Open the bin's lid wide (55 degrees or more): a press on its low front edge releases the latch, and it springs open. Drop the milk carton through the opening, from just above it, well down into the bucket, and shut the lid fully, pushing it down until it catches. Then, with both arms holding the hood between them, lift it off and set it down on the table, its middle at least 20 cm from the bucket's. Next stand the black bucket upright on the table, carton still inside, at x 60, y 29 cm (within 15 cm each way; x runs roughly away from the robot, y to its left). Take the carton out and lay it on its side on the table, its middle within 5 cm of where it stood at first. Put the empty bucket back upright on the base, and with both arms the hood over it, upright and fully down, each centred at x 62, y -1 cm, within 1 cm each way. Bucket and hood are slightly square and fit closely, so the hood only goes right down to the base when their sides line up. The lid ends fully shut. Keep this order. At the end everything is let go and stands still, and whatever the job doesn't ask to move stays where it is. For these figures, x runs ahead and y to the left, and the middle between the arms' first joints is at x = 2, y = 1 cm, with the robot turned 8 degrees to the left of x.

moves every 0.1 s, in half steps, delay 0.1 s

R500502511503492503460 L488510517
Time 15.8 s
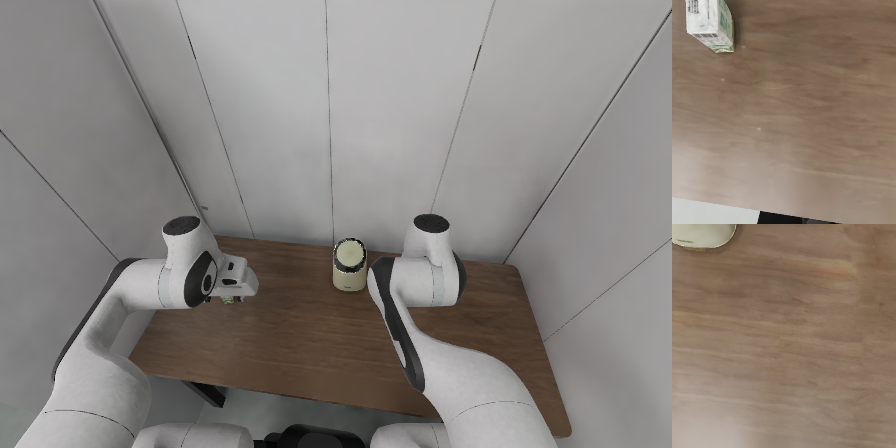C546 R541681354502600498600498500079e539619235 L417679355501600499600499499078e415620236

R498504521506484503460 L479520533503498500500
R497508535508474506460 L464534552
R497514544511468509460 L452550569501498501500
R496518545510466510482 L448558573
R494520546510466510500 L445562579498500504500
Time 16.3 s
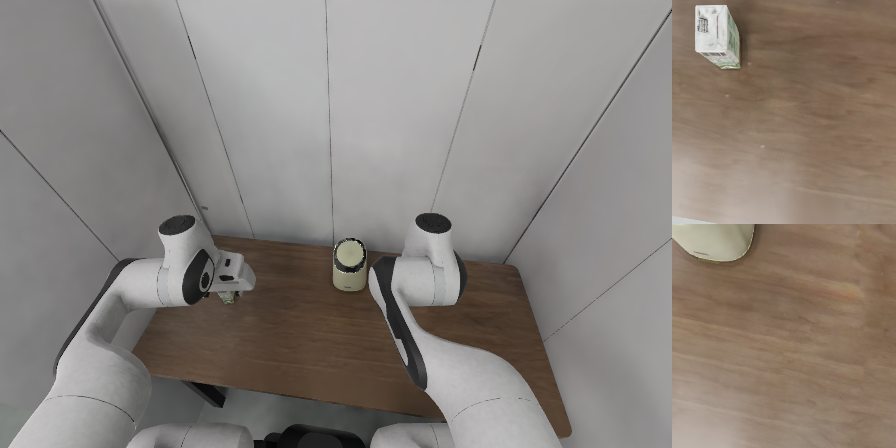C546 R541680359500600505599499513000e541619237 L412683362502600504600498502078e415618241

R493522548510464510500 L445560581
R491520546510466510500 L445554581500502503500
R490520548510464510500 L443552583500502503500
R490518548510464510500 L442552584501500504500
R490516548510464510500 L443550583
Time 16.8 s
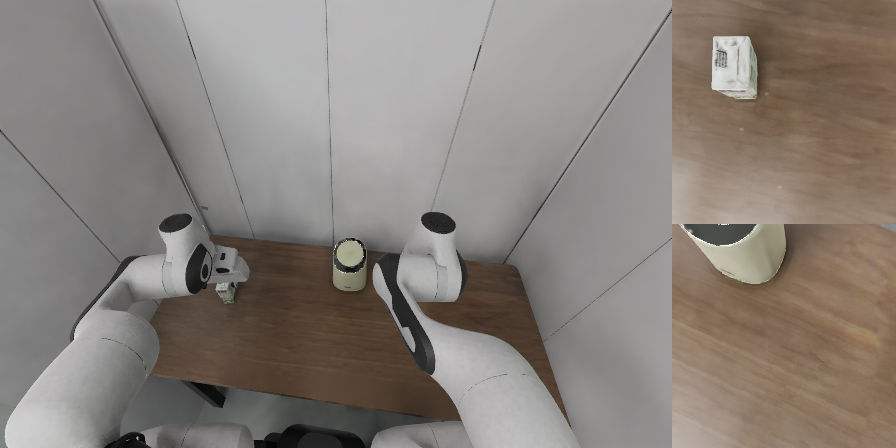C546 R541683367494599512594501534000e544616242 L404692375502600507600498504078e414613255

R491516549509464513500 L443552583500502506500
R491516552509464513500 L445554584498502504500
R492514551511466512500 L446552580498502504500
R492516559511460512500 L449550575498502504500
R489516565514456512500 L452548572500502503500
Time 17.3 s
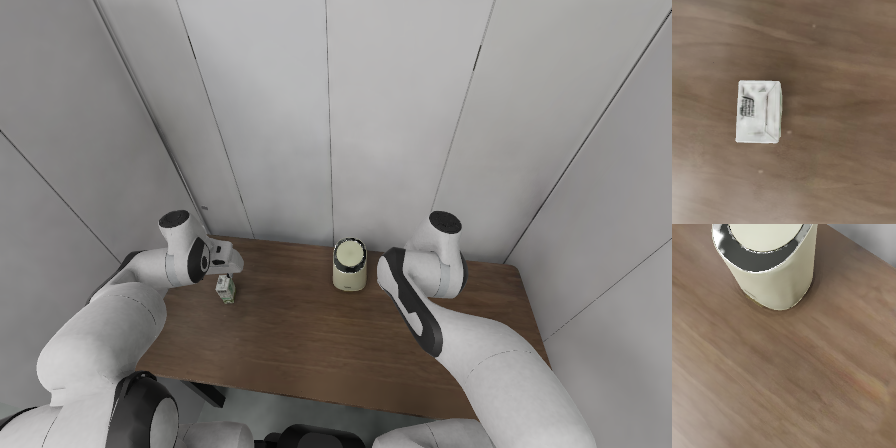C546 R540685375486597518584503554000e548615248 L395700388501600509600499506078e413611270

R490518572515452513500 L464534552
R490520575515450513500 L478524535
R490522577515448513500 L488514519
R491522579517448512500 L494506511
R491520579517450512500 L494504508
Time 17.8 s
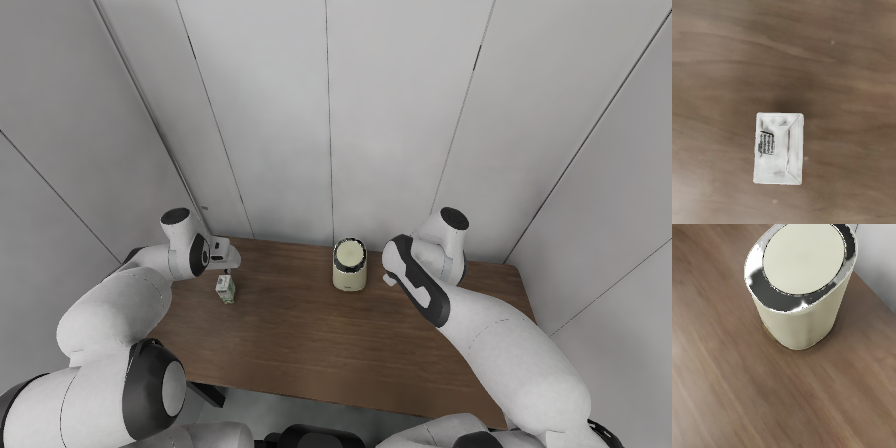C546 R539688386471593522563501578000e551613259 L391703394500600509600500506078e412611279

R491520579518450511500 L494506505
R491520579518450511500 L494508505
R492518576517452509500 L496508504
R494516561512464508500 L498506504
R494514552510468505500 L498504504
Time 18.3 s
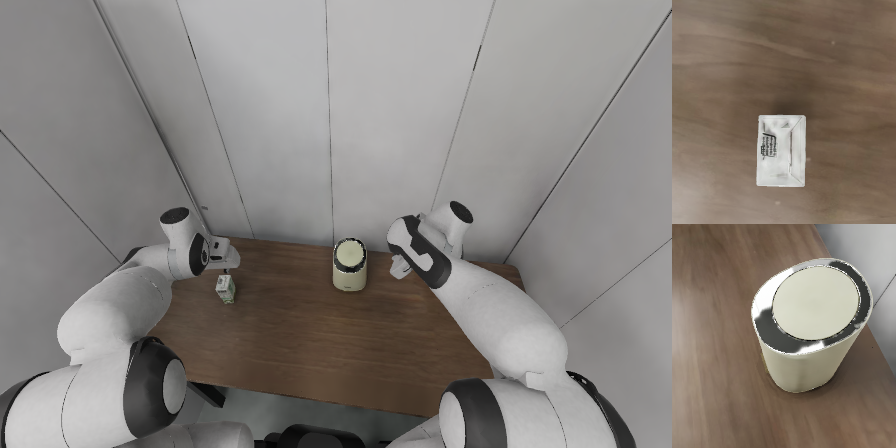C546 R538690398459588522538494592000e551611272 L391704394500600509600500504078e412611279

R494512544508472506500
R494508538507474507500
R495508532505476506500
R496508525504482504500
R496508525504482504500
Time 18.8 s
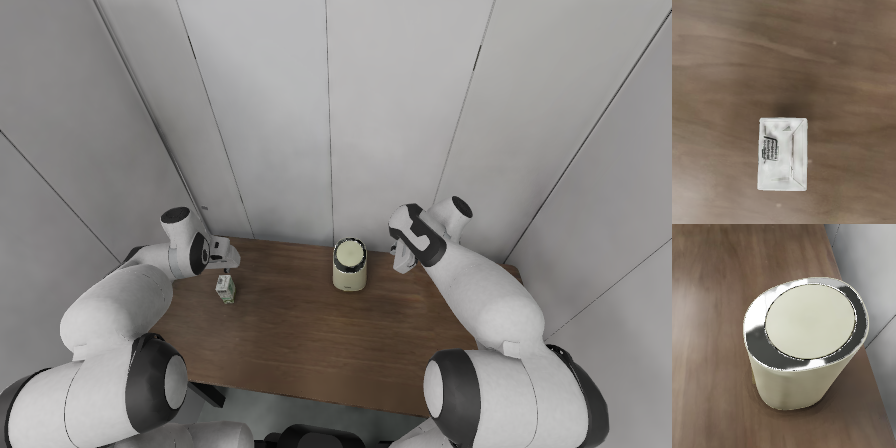C546 R537691404454586521524490596000e548611280 L390704395500600508600500504078e412611280

R495508524503484506500
R495508524503482506500
R496508523503484506500
R496508520501488504500
R497506514500492503500
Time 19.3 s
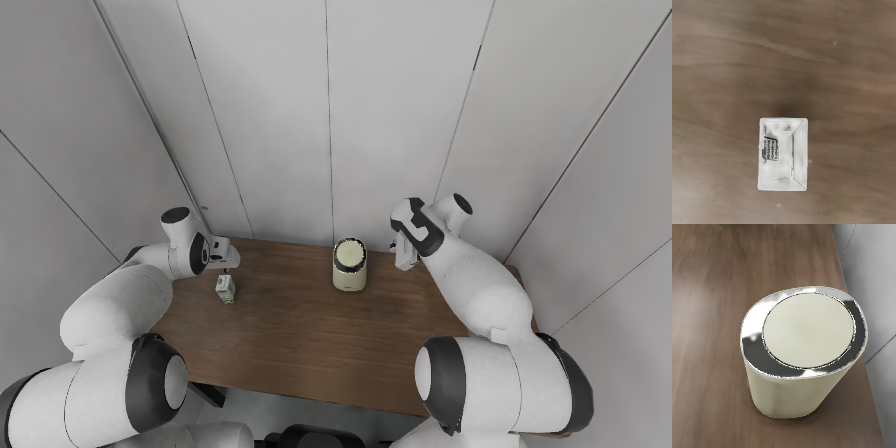C546 R537692407450585519517488598000e547612284 L390704395500600508600500504078e412611280

R495506510
R496504507
R496504504
R497504503
R498504504
